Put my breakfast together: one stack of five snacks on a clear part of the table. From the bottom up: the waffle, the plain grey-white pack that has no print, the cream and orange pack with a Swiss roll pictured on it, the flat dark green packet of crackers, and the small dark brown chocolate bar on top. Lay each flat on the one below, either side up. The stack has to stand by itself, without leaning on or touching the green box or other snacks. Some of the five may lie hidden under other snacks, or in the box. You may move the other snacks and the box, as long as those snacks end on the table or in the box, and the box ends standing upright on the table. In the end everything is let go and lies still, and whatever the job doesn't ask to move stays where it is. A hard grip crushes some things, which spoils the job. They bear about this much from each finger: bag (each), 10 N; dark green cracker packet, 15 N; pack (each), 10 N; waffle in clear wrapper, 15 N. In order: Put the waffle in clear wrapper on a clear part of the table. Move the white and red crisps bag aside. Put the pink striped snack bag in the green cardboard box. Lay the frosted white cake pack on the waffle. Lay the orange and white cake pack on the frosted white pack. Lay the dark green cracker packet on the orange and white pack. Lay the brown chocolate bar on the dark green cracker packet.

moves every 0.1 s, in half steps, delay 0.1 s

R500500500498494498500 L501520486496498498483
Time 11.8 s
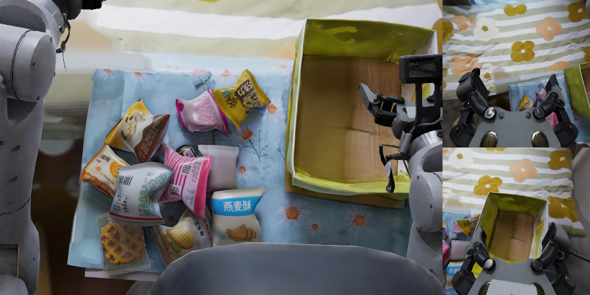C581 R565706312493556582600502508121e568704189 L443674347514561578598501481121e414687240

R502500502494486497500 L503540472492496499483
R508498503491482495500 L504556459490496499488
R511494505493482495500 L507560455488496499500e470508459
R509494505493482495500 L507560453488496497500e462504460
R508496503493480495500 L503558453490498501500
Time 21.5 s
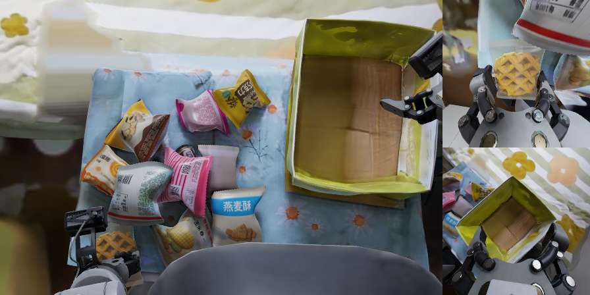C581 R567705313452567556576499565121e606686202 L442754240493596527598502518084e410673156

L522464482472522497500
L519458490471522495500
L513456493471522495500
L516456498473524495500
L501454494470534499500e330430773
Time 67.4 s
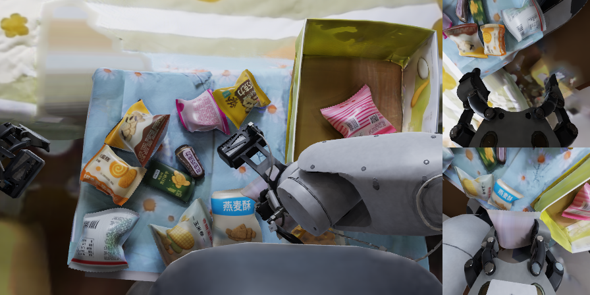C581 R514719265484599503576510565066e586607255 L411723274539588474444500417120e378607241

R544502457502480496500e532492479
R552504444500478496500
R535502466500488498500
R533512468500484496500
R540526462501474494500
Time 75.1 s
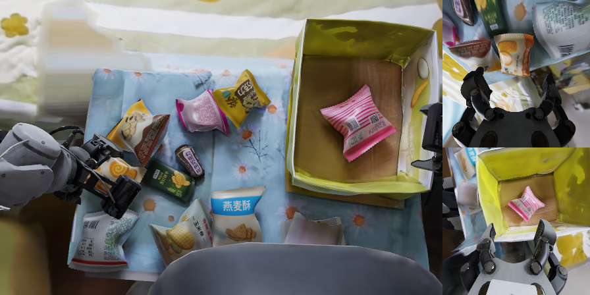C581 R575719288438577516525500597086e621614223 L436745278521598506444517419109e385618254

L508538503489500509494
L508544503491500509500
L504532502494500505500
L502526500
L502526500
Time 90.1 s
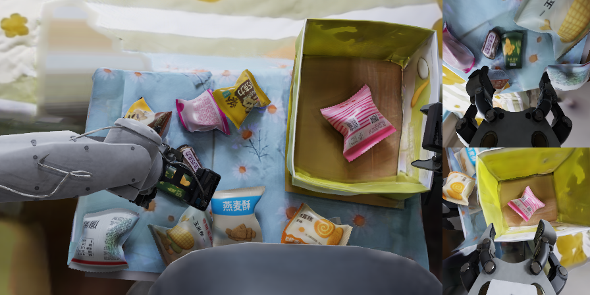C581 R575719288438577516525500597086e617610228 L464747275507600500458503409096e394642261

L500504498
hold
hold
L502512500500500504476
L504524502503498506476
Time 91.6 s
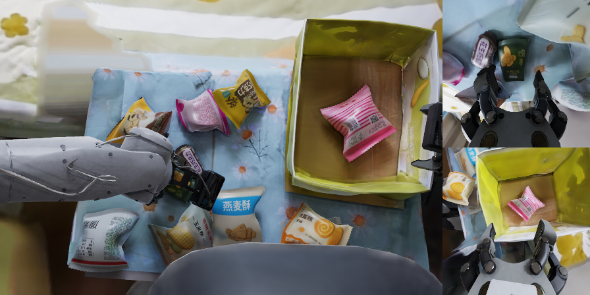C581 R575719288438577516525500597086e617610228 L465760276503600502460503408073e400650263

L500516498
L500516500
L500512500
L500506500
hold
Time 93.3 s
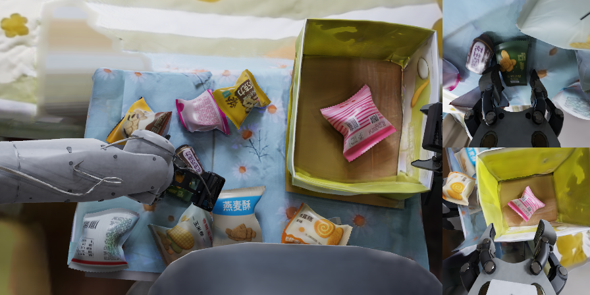C581 R575719288438577516525500597086e617610228 L465764276503600502460503409055e402652263

L500500500500500500493
L500500500500500500493
L500500500500500500493
L500500500500500500493
L500500500500500500493
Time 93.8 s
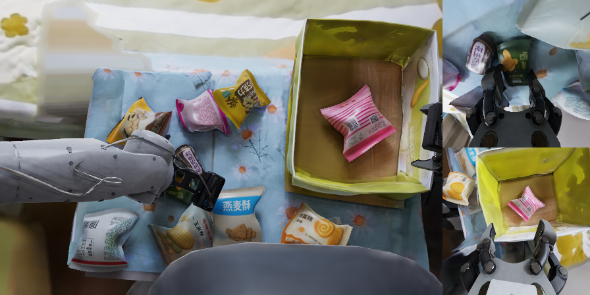C581 R575719288438577516525500597086e617610228 L465764276503600502460503409047e402652263

L500500500500500500495
L500500500500500500495
L500492500500500500506
L500486500
L502476502
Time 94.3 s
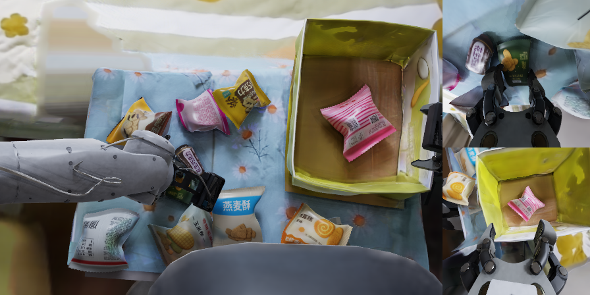C581 R575719288438577516525500597086e617610228 L465763275503600502460503409046e401651263

L504468502
L506458501
L504452504
L506448503
L506446503
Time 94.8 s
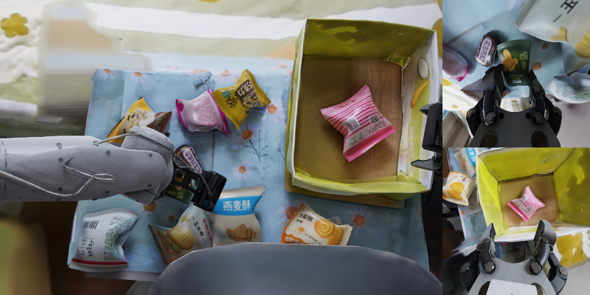C581 R575719288438577516525500597086e617610228 L466754275503600501460502408046e399647264

L504466504
L503486506
hold
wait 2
L514480495
L527462489
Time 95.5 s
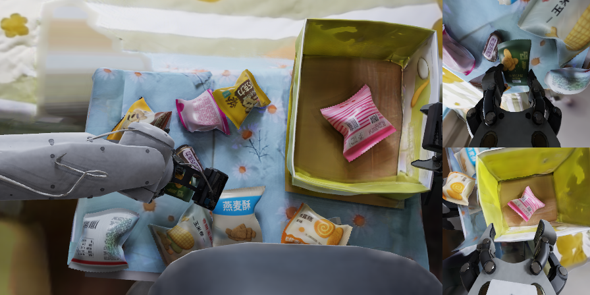C581 R575719288438577516525500597086e617610228 L466748275503600502460503408046e398644264

L550462483
L566472477
L571478470
L546486481
L544488481
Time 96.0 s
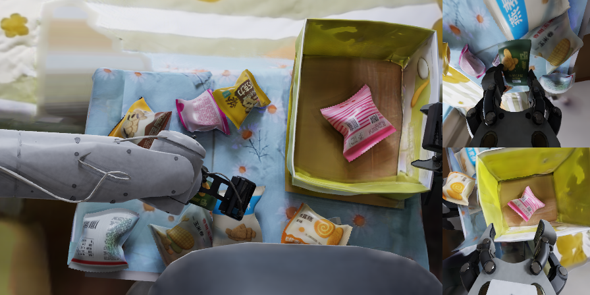C581 R575719288438577516525500597086e617610228 L479741270503600502460503408046e405644268

L556484476
L571480470502502500500
L544488481
L544488481
L554486478500500500506
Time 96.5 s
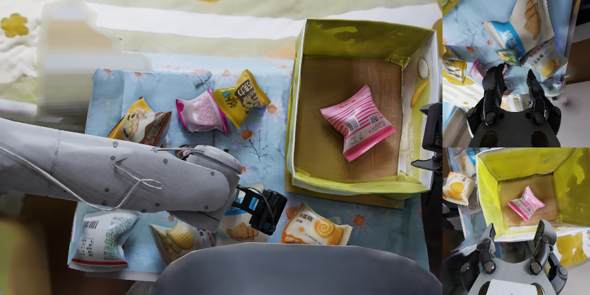C581 R575719288438577516525500597086e617610228 L490737265502600503459504409043e415646271

L571480470
L500500500
L500500500500500500506
hold
L517496492
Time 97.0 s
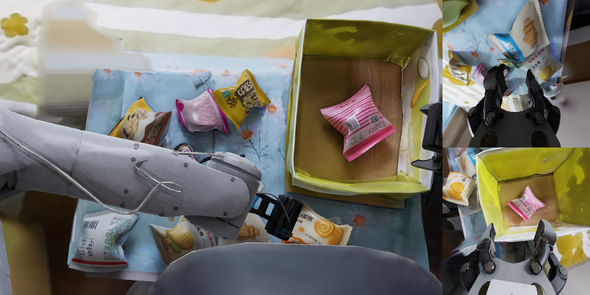C581 R575719288438577516525500597086e617610228 L497736262502600503460503409038e421647273

L502500500500500500506
hold
hold
L500500500500500500506
hold
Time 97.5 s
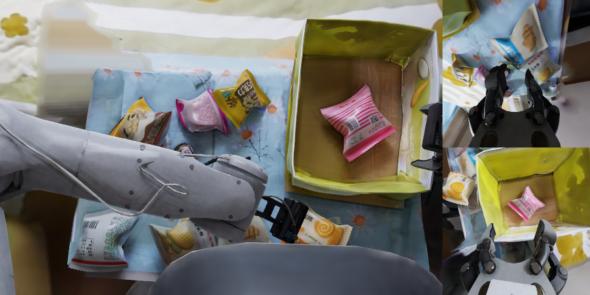C581 R575719288438577516525500597086e617610228 L498735262502600503459503409034e422647273

hold
L500500500500500500506
hold
hold
L500500500500500500506
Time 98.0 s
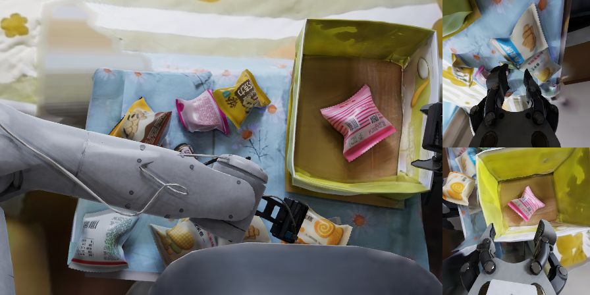C581 R575719288438577516525500597086e617610228 L498735262502600503459503409029e422647273

hold
hold
L500500500500500500506
hold
hold
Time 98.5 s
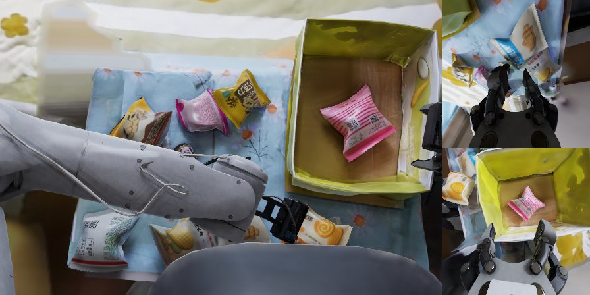C581 R575719288438577516525500597086e617610228 L498735262502600503459503409024e422647273

L500500500500500500506
hold
hold
L500500500500500500506
hold
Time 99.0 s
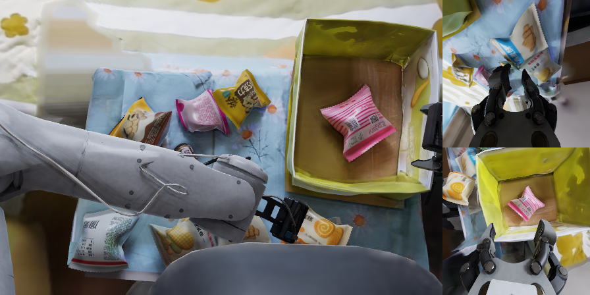C581 R575719288438577516525500597086e617610228 L498735262502600503459503409020e422647273

hold
L500500500500500500506
hold
hold
L500500500500500500506
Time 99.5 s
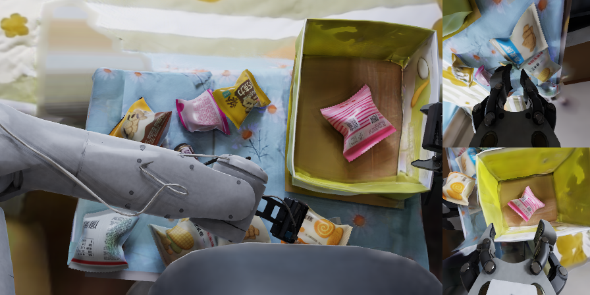C581 R575719288438577516525500597086e617610228 L498735262502600503459503409015e422647273

hold
hold
L500500500500500500506
hold
hold
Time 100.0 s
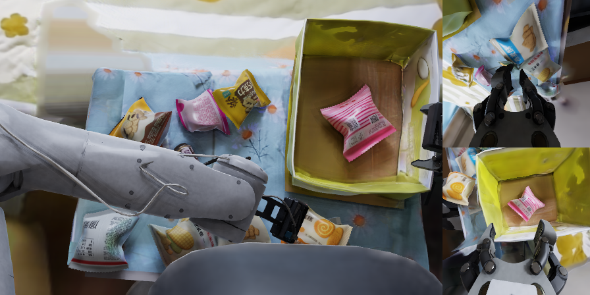C581 R575719288438577516525500597086e617610228 L498735262502600503459503409010e422647273

L500500500500500500506
hold
hold
L500500500500500500506
hold
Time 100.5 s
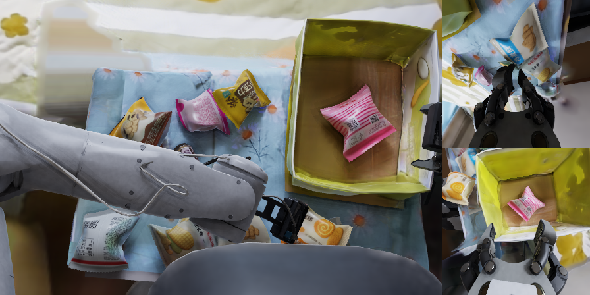C581 R575719288438577516525500597086e617610228 L498735262502600503459503409006e422647273

hold
L500500500500500500506
hold
hold
L500500500500500500506
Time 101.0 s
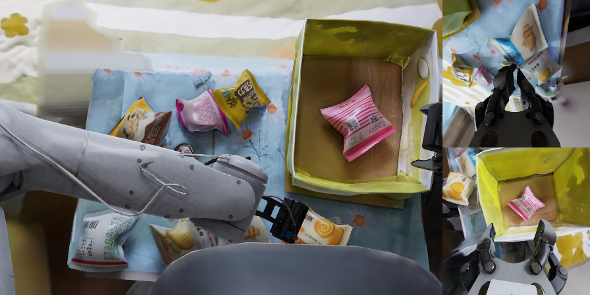C581 R575719288438577516525500597086e617610228 L498735262502600503459503409001e422647273

hold
hold
hold
L489504509500500500540
L478508518500500500540
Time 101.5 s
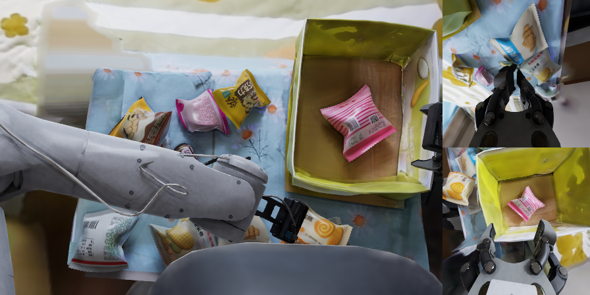C581 R575719288438577516525500597086e617610228 L498735262502600503459503409005e421646273

L459512532498500502540
L450514541498500502540e463478496
L448516544500498502540e465478496
L456514537500498502530
L465510530500498502515
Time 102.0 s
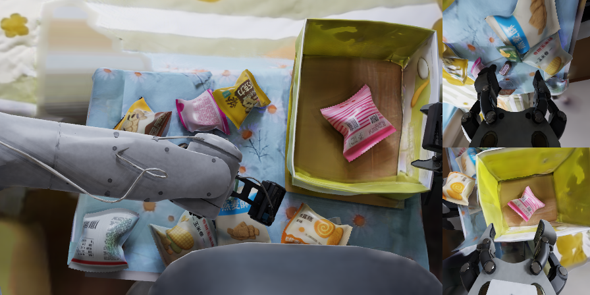C581 R575719288438577516525500597086e617610228 L488738269502600501459502409075e415643272

L478506518500500502505
L481504514
L483504514
L482506516
L483504514
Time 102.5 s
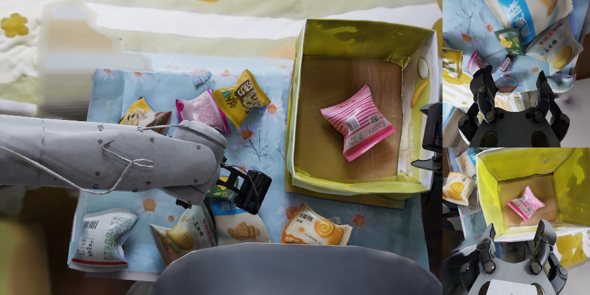C581 R575719288438577516525500597086e617610228 L483740274501600501459501409084e411642271

L485504512
L487504511
L487504511
L487504509
L491502507
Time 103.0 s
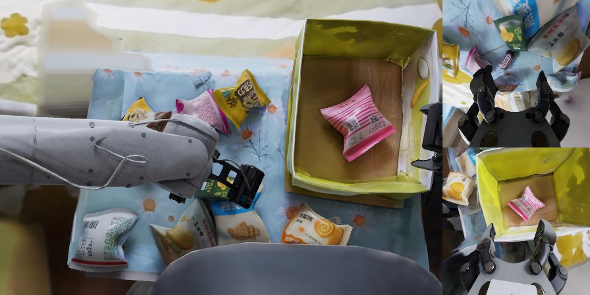C581 R575719288438577516525500597086e617610228 L480741276501600501459501409084e409642270

L494500503
hold
hold
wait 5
L506502499493498495487
L510504497487496489487
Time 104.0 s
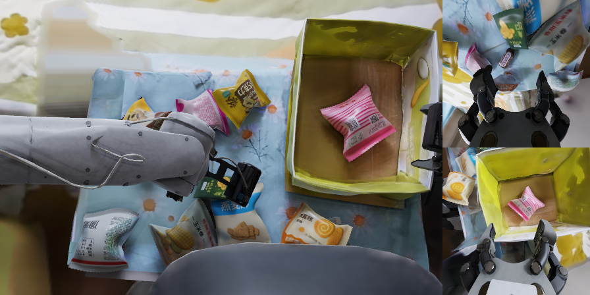C581 R575719288438577516525500597086e617610228 L480741276501600500459501409083e408642270

L514508499482490482490
L518510498477488476500
L516510498473488475500
L518510498473488475500
L518512498473488475500
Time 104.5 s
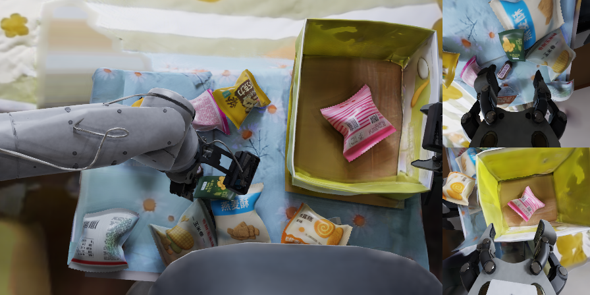C581 R575719288438577516525500597086e617610228 L484742275518597484463491407072e404644267

L518514498471490477500
L520520498471490477500
L526524495471488477500
L521534492480492486500
L515536492491496493500
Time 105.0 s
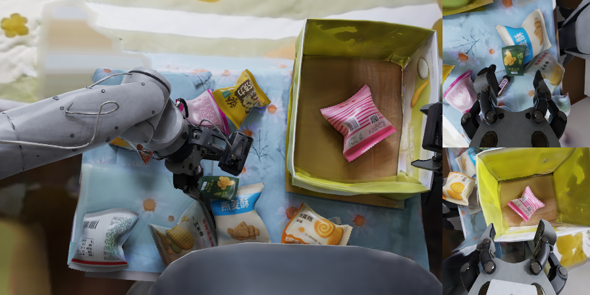C581 R575719288438577516525500597086e617610228 L489746274542583462468474409072e404652265

L515530490495498494500
L509518493e517500508
L508514495e519492512
L506516497
L506516497
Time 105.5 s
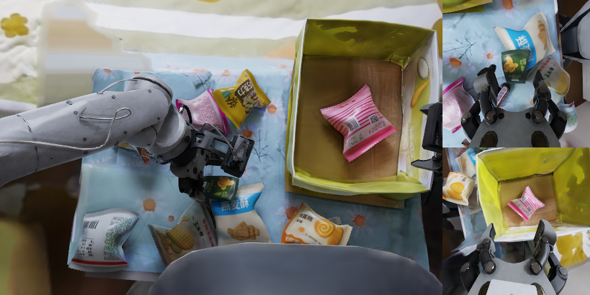C581 R575719288438577516525500597086e617610228 L492752272545580460468473409072e408655266

L506516495
L506516497
L506516495e519496510
L506514495e519492512
L502508500
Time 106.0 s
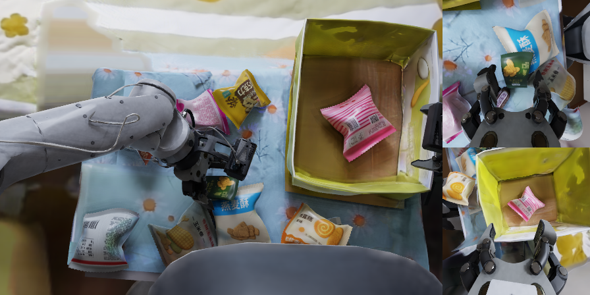C581 R575719288438577516525500597086e617610228 L493756271545580460468472409072e410656266

hold
hold
hold
hold
L502500502500500500495
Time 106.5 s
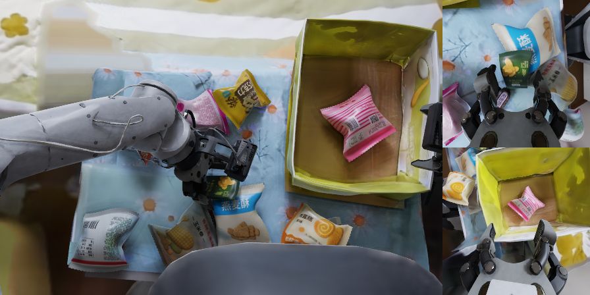C581 R575719288438577516525500597086e617610228 L493756271545580460468472409072e412655267

L500500500500500500495
L500500500500500500491
L500500500498500500491
L500500500498500500491
L500500498500500500491
